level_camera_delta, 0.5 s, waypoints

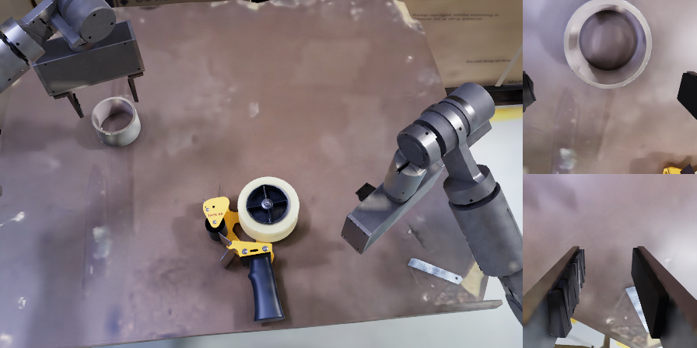R 197 952 380, 0 100 3, 73 -2 68, 30. L -282 921 617, 1 100 -1, 95 -1 32, 95. Camera 1038, 0 89 45, 100 0 0

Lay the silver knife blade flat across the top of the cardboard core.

R584542468496453499499 L500500500500500500501
